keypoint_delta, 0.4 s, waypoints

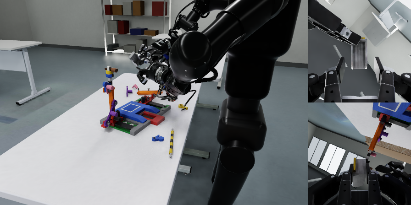R -66 233 1014, -68 31 -67, 73 39 -56, 26. L -48 230 940, -50 -4 86, -63 70 -34, 51. Camera 470, 0 40 92, 100 0 0

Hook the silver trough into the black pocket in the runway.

R500500501518510485480489514 L475492535503509502509504505
